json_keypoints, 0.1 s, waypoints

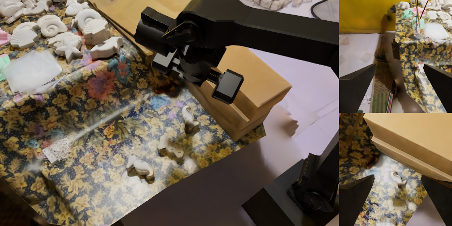R 329 -206 160, 24 -30 -92, -87 -48 -7, 86. L 355 315 262, 74 1 -67, 1 -100 -1, 86. Camera 57 42 617, 44 -28 -85, -54 -84 0
{"right": {"points": [300.5, -170.1, 271.3, 375.5, -180.4, 164.3, 283.2, -231.0, 156.5]}, "left": {"points": [266.6, 313.3, 342.5, 356.0, 262.1, 261.4, 354.6, 368.1, 262.1]}}

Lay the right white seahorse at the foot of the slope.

{"right": {"points": [324.0, -139.9, 207.5, 378.4, -183.3, 96.4, 273.1, -190.2, 97.7]}, "left": {"points": [266.6, 313.3, 342.7, 356.1, 262.1, 261.7, 354.7, 368.1, 262.4]}}
